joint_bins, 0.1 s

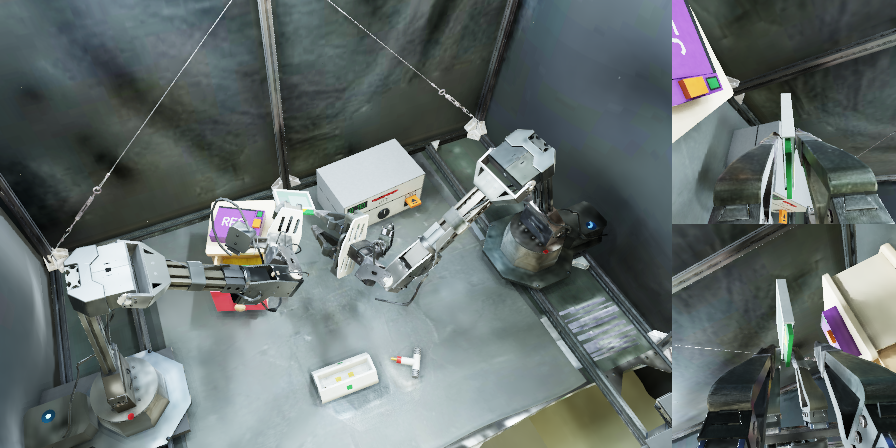R joints 5 24 15 -93 77 -118, 164 10 189, 95 30 -11, -21 33 -92, 30. L joints 1 9 28 -92 -72 -15, 209 66 207, 94 -24 -23, 13 -38 92, 10. Camera -480 242 1075, 56 -24 -80, -39 -92 0

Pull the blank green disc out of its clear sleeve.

127 132 125 125 132 130 130 128 128 127 126 128 129 0
